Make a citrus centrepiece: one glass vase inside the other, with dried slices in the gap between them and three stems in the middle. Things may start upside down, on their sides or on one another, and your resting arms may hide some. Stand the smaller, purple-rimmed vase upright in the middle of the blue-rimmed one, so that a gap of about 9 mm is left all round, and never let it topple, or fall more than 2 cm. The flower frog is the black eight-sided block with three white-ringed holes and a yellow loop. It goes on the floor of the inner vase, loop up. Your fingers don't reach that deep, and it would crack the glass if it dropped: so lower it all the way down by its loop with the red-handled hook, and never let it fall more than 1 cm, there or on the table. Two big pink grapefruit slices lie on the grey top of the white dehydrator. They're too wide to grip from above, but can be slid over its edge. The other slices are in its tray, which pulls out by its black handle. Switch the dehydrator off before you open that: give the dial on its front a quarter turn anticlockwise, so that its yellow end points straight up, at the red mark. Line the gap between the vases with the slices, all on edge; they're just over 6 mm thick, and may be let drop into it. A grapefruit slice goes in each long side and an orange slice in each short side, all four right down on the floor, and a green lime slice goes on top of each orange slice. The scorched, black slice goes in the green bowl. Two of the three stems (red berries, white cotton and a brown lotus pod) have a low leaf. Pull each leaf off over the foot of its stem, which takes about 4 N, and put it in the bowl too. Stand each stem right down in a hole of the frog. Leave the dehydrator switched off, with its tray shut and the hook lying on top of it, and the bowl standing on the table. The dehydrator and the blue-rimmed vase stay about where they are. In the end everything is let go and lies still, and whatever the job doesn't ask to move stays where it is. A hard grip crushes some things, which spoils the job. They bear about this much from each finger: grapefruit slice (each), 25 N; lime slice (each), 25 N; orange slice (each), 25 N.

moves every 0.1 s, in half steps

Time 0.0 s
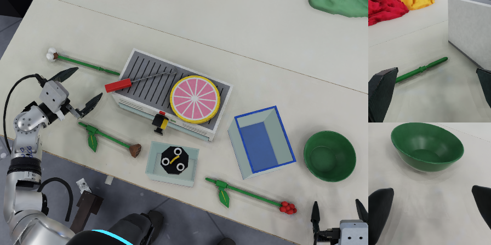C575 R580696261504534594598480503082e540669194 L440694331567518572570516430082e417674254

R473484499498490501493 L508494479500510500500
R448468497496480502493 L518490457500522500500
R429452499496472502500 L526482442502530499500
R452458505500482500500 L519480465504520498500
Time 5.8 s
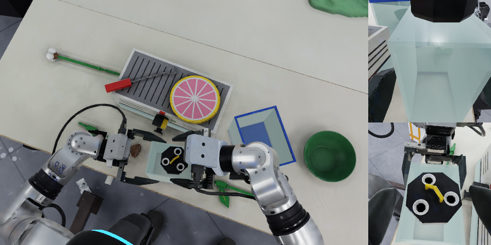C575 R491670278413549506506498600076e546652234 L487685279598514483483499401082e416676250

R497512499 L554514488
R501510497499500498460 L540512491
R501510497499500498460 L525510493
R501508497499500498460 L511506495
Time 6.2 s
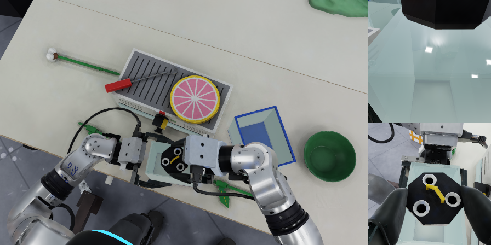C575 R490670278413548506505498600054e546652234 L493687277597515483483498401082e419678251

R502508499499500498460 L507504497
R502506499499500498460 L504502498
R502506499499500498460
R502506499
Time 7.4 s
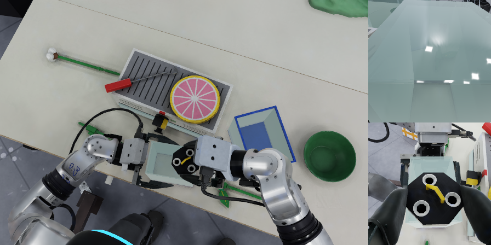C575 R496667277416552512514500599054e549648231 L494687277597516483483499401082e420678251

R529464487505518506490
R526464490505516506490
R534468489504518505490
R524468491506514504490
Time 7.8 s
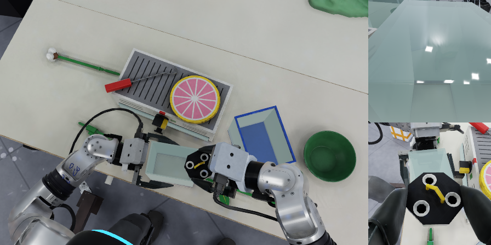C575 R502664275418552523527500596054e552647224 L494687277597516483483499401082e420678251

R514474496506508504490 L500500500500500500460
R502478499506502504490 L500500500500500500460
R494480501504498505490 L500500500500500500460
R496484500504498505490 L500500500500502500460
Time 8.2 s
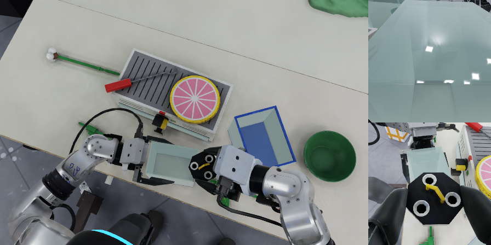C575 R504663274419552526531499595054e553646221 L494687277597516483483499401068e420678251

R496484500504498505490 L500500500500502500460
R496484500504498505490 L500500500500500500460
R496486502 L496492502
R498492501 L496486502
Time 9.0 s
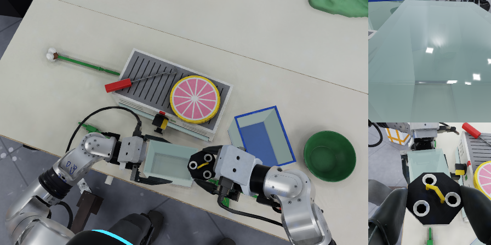C575 R504660274417550527530498595054e553645221 L493685277597518483483498402068e418677252

L497476503
L499480503
L499486503
L499488503
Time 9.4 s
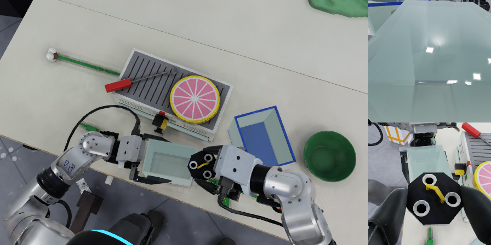C575 R504660274418550527530498595054e553645221 L493684277597517483483498402068e418676252

L499490503
L501490502
L501492502
L500494500
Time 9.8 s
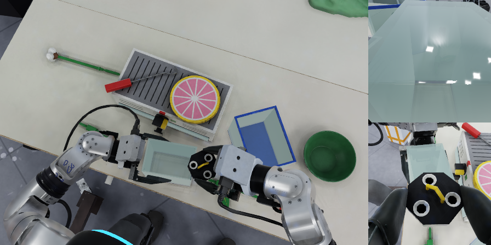C575 R504660274418550527530498595054e553645221 L493683278597516483483498401068e418676252

hold
hold
hold
hold
L477482506509500500490
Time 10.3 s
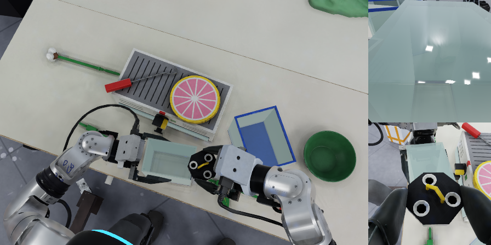C575 R504660274418550527530498595054e553645221 L492682278597516483483499401068e417675252

L454464510519500502490
L438448513528500503490
L456456509522500499490
R498530501500514500490 L463450515527498501490
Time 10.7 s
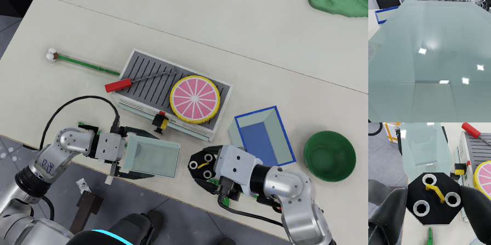C575 R504661274418550528531498595054e553646221 L484675280597520485483512402068e411671251

R496560502501526502490 L465444520531494506490
R493556499501524502490 L471452518527494507490
R490552502504524500490 L481456522528492509490
R489558505506528499490 L488460527532490512490
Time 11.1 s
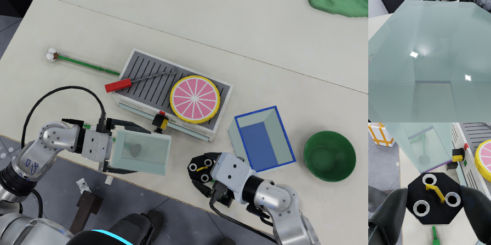C575 R504672274423549540547500589054e553651215 L480667282596526491484529406068e408666253

R490552502504524500490 L492468526527490510490
R486556504506524499490 L498470529527488512490
R481564507506528499490 L501470535531484514490
R481554502503522501490 L502478532528486513490
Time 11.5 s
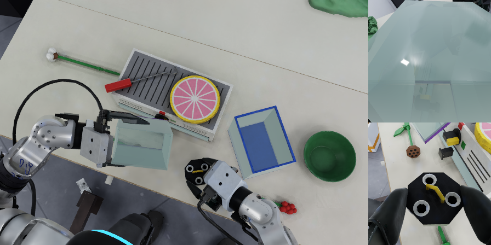C575 R502682274430548552560500580054e550658211 L480662285595533499484542411068e407662256

R467544511504522498490 L504480533527486512490
R456546518504526498490 L507480539529484511490
R452546511500522500490 L508484536527486512490
R460556509499520498490 L510488537527486512490
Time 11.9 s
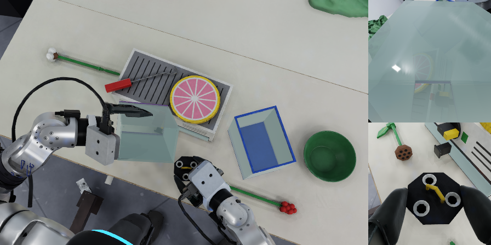C575 R496690278440548564573500569054e544667212 L482658289592538510485557419068e407657260

R460562514501518497490 L512486541532484512490
R463556510502514499490 L511488539528486509490
R476546505503506497490 L512490541532486507490
R486540498 L517490547538484507490
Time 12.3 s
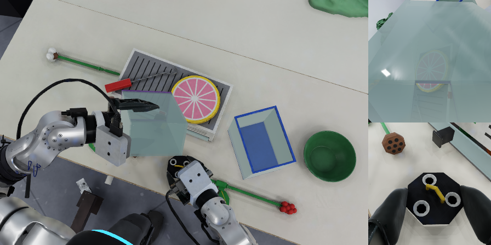C575 R492700280447549569579499562054e539672212 L485655293589540520484570430068e408653264

R485528496 L522488552547484507490
R484518494 L522490552547484507490e511468524
R482504495 L520494548548484504490e511476519
R484500494 L519494546550486503490
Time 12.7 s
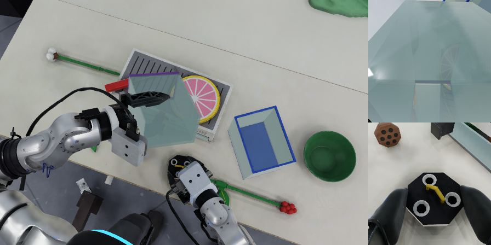C575 R493703280447548570579498561054e538673212 L490654299587536534484586451068e410649269

R483500492501496502520 L517494543548488500490
R483500492501496502521 L513492542553486500490
R483500492501496502518 L509492538552488498490
R485500491 L507488534556488497490
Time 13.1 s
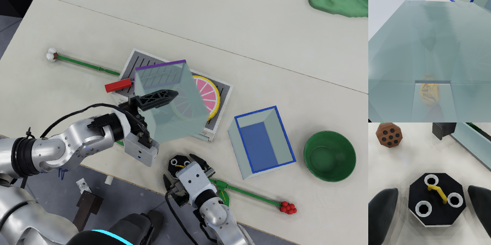C575 R492703280447548570579498562073e538673212 L494654303586526544484595474068e412650271

R488500492 L507484530555490495490
R491498495 L508482527557492494490
R495498498 L503482525557492494490
L497482523558492493490
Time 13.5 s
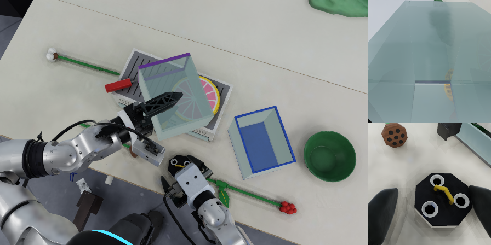C575 R491703279446548569578498562073e538674211 L496654305586514549486599498068e413652271

R510490484 L495480518558496491490
R525480469 L496484515558498491490
R535470457 L493482514558500491490
R534464458 L493484510558502493490
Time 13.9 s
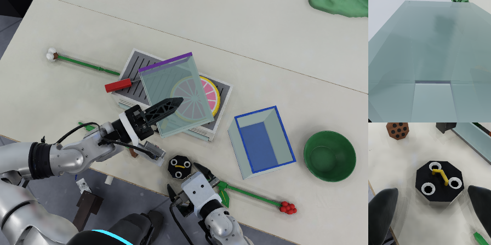C575 R495701275447549569578497563073e541671207 L496653305587496548490596527068e413654270

R527442477502492504500 L493484508550504495490
R524424495504486505500 L492484506544504495490
R523414507502482505500 L492486506540504495490
R517440503500488504500 L492486506531500497490
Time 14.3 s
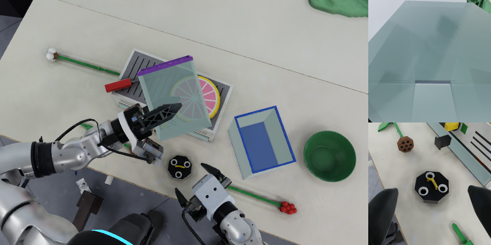C575 R499688272440546565572497569073e547663205 L496652304590484541494587549068e413654270

R516438506500488504500 L492488506531502497490
R519432509500486504500 L491486504532504494490
R526418512501484502500 L491488504535504495490
R520440511499490503500 L492488506529502496490
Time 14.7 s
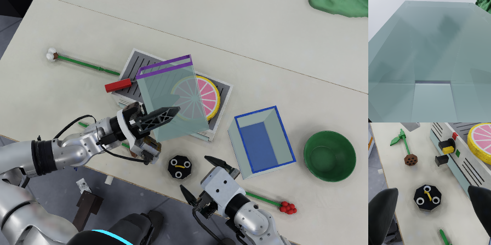C575 R501678273433544560566497575073e551657208 L495652303591478534497580560068e413655270

R522442510499490503508 L493490503530504497490
R524434513500490504508 L492488502531506497490
R528418518502488504505 L493488499534508498490
R522438514500492504500 L494486501529504496490
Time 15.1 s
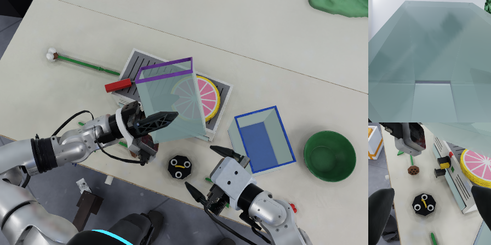C575 R504665275427543553558497582081e553651212 L495652302593474525501571570068e413655270

R522438514500492504500 L494486501530506497490
R525430515501492506500 L493486499531508497490
R527414521501490506500 L493488499536508497490
R525436515501494506500 L492488502530504497490
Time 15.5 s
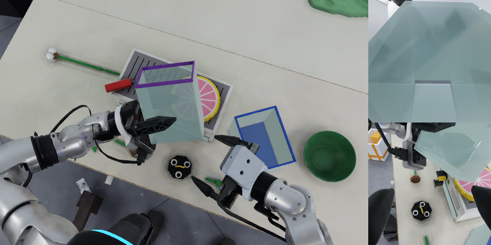C575 R506654278422541548551496586081e554645217 L495652300595471515507562579068e414655270

R520436515499494507500 L494488501528506498490
R518432516499494507500 L495488498530508499490
R519414522501492506500 L494488496535510499490
R516440517499494507500 L496490500528506498490
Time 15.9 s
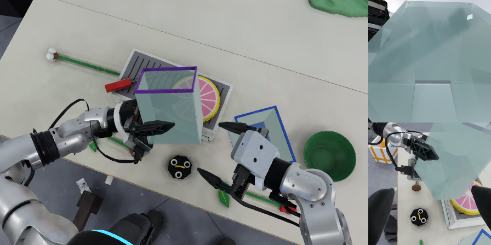C575 R507642280418538542544497590081e554639223 L494652298596471504512551585068e415655271

R507446521499494507500 L496490500528506498490e505508502
R498446525499492507500 L496490500528506498490
R493440527501492506500 L494486501530506497490
R498454525499496507500 L493486503525504497490
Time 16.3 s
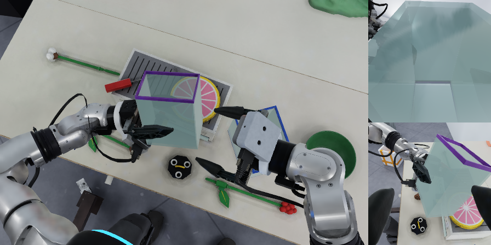C575 R505633283414536535537497593081e552634229 L494653297596472495517542589068e415656271

R500462520501498506500 L495484502522502496490
R504472514 L495484504518500496490
R507480510 L496486500527506496490
R507488506 L495486494539514498490
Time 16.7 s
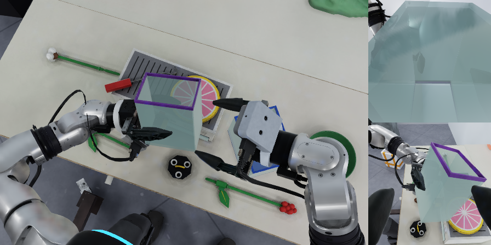C575 R504631285413535534536498593081e550633232 L494652295595473487522534591068e416655272

R506488504 L496488491547516501490
R506488504 L497492488545516502490
R506486504 L498494495534512502490
R503488503 L499492494533512500490
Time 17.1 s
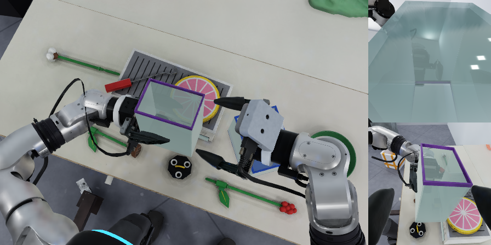C575 R505630285413535535536498593081e550632232 L494652292594478472532518593068e418655274

R503490501 L499492494538512500490
R503494501 L499492494533510500490
L496492502523504498490
L496492506514498496490
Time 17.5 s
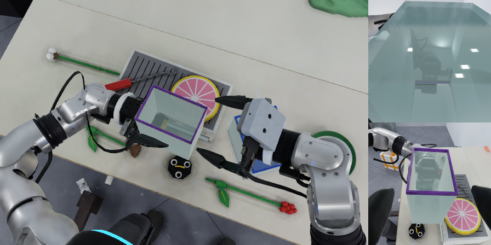C575 R505629285413534535537498593081e550632232 L494652290591485462539506592068e419654276

L498490510511496495490
L498488510509496496490
L498490510507496497490
L498488510506496495490
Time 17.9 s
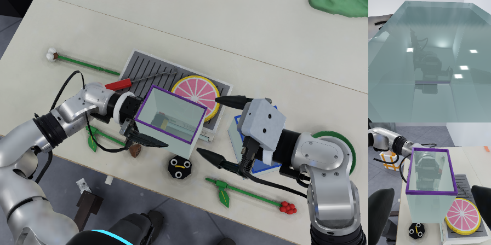C575 R505629285413534535537498593081e550632232 L494652290591485462539504592068e419654276

L500490509506496495490
L499492507505498498490
L499494503
L500498500
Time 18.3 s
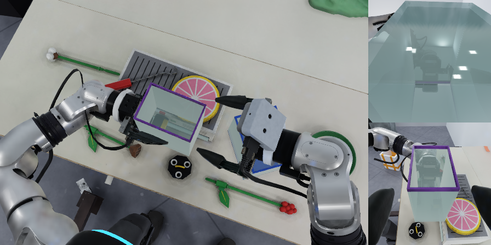C575 R505629285413534535537498593081e550632233 L494651291592485463538501592068e420654276

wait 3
R492506506
R483512512499500503500
R463520519
R451524522
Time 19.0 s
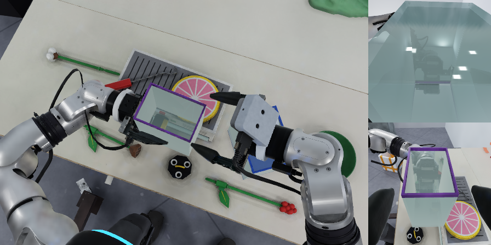C575 R502631288413533536538498593081e549633235 L494651291592485463538501592068e420654276

R451524518
R458520513
R465516510
R468514508
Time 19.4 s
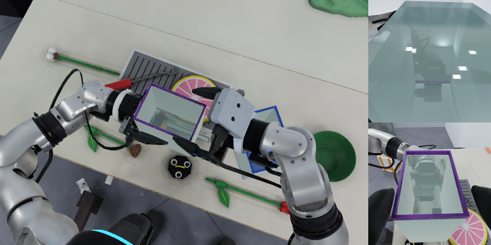C575 R496634291413533537538498592081e547635238 L494651291591485462538501592068e420654276

R472510506
R476508505
R478508504
R479510503
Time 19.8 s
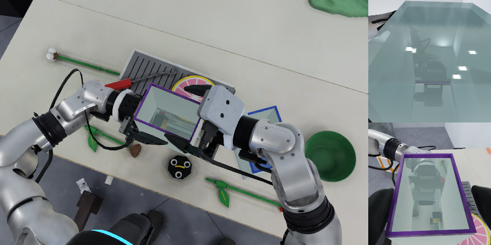C575 R492635292413533537538498592081e545636240 L494651291591485462538501592068e420654276

R483508501
R485506500
R485506500
R487504500
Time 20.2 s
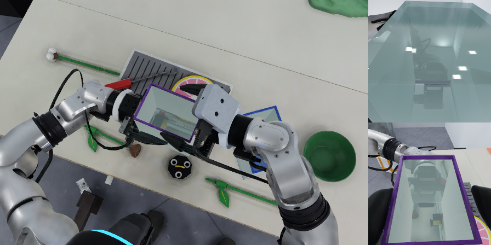C575 R491635293413533537538498592081e545637241 L494651291591485462538501592068e420654276

R488504499
R492502497
R492502497
R494502496499496498460
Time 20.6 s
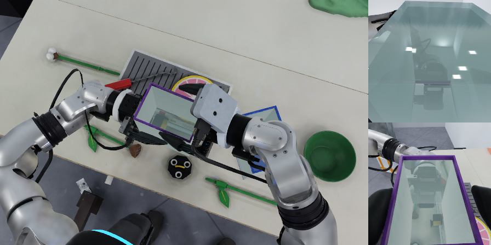C575 R490636293413533537538498592081e544637241 L494651291591485462538501592068e420654276

R494502496500496500460
R496502500500500500460
R496502502500500500460
R498502501500500500460
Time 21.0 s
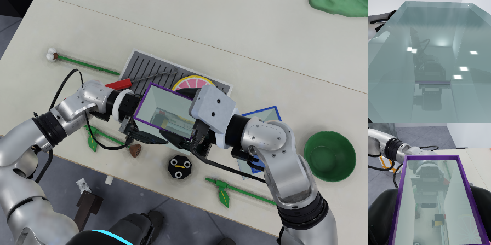C575 R490636292413533535537499593068e544637242 L494651291592485463537501593068e419654276

hold
hold
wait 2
L500498500499500498514
L500498500499500498514
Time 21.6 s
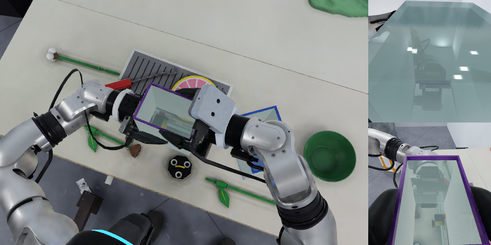C575 R490637293413534535537499593068e544637242 L494650290591485462538501592074e419654276

L500498500500500500512
R501488497 L501506506
R502488499 L501506506
R502488499 L500506504
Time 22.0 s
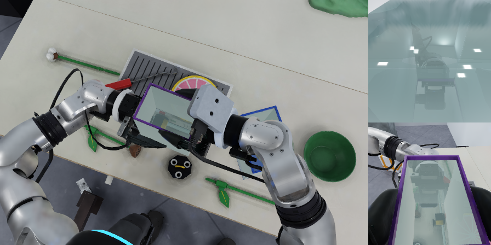C575 R489637293413534535537500593068e544637242 L494650290591484462539500592080e420654276

R502492499 L499506503
R500494500 L478508510
L458512519
L442512527
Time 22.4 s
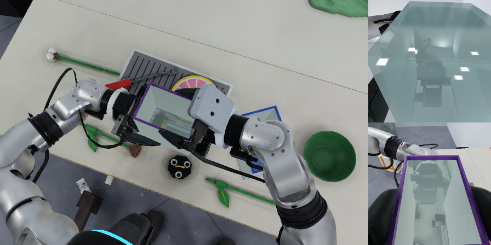C575 R489636292413534535537499593068e544637242 L490652292592486462538502592080e418653275

L438508528
L438508528
L436508529
R530504499499514498490 L460504523486494498500
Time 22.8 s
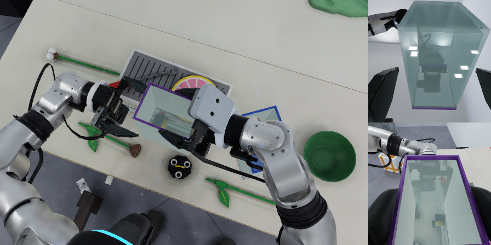C575 R490636293413534536538498593068e545637241 L480654297592485463538502593080e416653274

R562506500499528498490 L482502517471492498500
R555508499497526499490 L497498508472494497500
R550504495498526501490 L503498507468494497500
R556500497498530501490 L506500508462492500500
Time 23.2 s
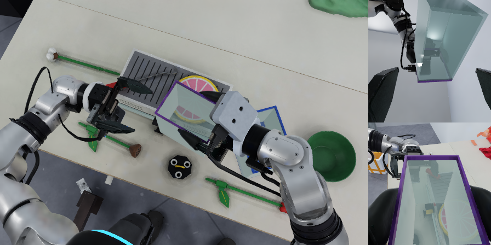C575 R498637293419534548550498586068e548638236 L479654298593479469535515593080e415653273

R579502499497540499490 L507502510455492498500
R578502497496540502490 L509502509453492497500
R578504497497540503490 L509504509452494496489
R578504497499540503490 L509504509449494495489
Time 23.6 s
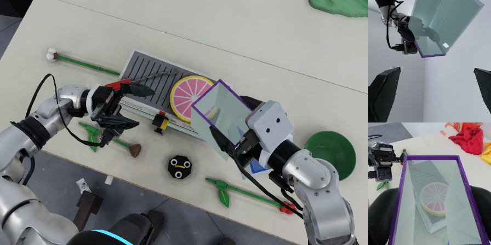C575 R515637293437536569573498568068e552639228 L480654301594470482530541586074e414653272

R576504498499540503490 L509504511451494494493
R576506498500542500490 L509504511451494494500
R574510499498542501490 L511504510451496494500
R573514497498542501490 L511506510450496492500
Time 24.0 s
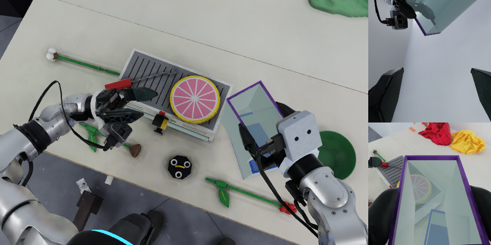C575 R527639293454536581586498550068e554640222 L482654303593464493528560575070e414653271

R569522497499540503490 L511506510450496492500
R560526497501538502490 L509506511455496492500
R541520499500528500490 L508504507467498495500
R520506500502514499490 L508504507464498494500
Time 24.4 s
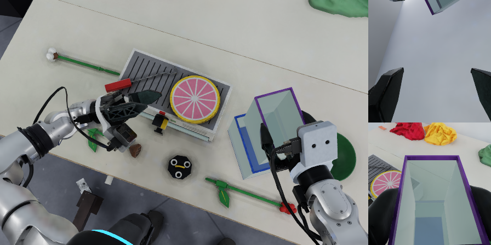C575 R538642292474536590596498528068e554643218 L484654305591460507529577557070e414655270

L510506508459496492500
R499504498 L512508512452496491500
R499504498 L512506512451496489500
R497506499 L513506514451496489500
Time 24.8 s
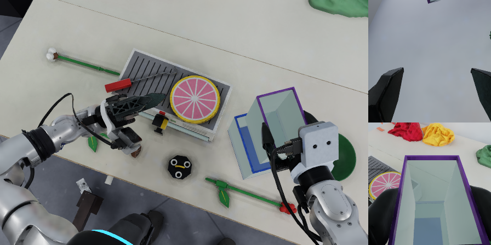C575 R538642292475536590596498527068e554643218 L486656307589460520532588536070e414656270

R497504499 L514506511451496489500
R498502501 L512506512456494490500
L512506512457494489500
L509504511467496491500
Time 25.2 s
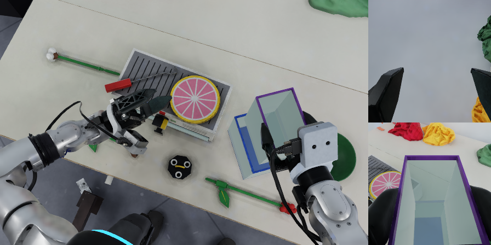C575 R538643292475536590596498527068e554643217 L488657309586461533536592514070e414658269

L509504511468496493500
L509504511468496493500
L509502509470496492500
L504504505480498494500
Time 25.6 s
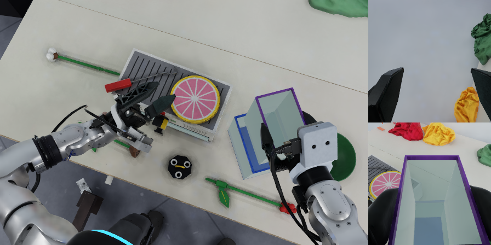C575 R538643292475536590596498528068e554644218 L489657312584465542539592500070e415659269

L503502501490498498500
L501502497
hold
hold
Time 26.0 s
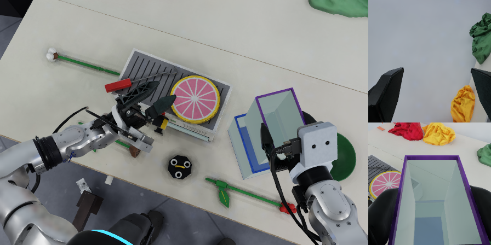C575 R538643292475536590596498528068e554644217 L490658312583465543539592497070e415659269

hold
hold
R500516500 L504502505484498494500
R499534498503498501490 L510506508469498490500
